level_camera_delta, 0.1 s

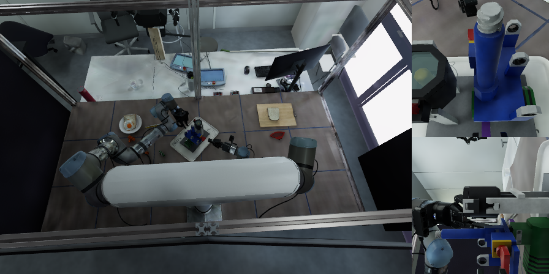R 30 1493 661, -92 0 40, 0 100 0, 20. L -164 1485 785, 38 88 -29, -62 1 -78, 25. Camera 1651, 0 91 42, 100 0 0

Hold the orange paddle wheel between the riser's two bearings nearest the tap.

R500500500500500500501 L459519484517506511499
